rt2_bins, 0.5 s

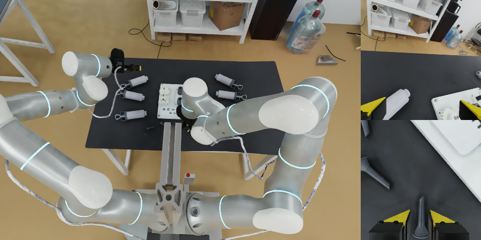R 426 -34 30, 0 1 -100, 75 -66 0, 20. L 700 287 191, 58 -48 -66, -32 -88 35, 85. Camera -95 20 1034, 49 0 -87, 4 -100 3

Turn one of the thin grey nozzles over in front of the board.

0 128 128 120 128 128 128 196 128 128 128 128 128 128 0
